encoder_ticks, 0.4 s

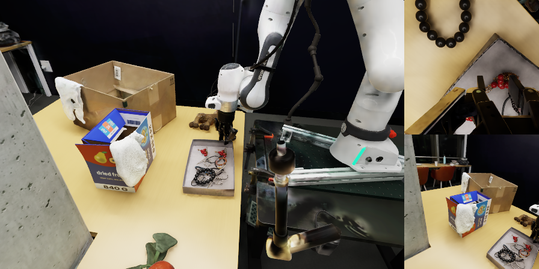R joints -23 33 8 -135 -25 169 -37, 481 -92 68, 2 -1 -100, -70 71 -2, 35. Camera 404 752 683, 17 -80 -57, -98 -21 0
1786,2429,2139,514,1766,3966,1631,35

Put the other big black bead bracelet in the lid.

1686,2432,2175,553,1785,3907,1539,34
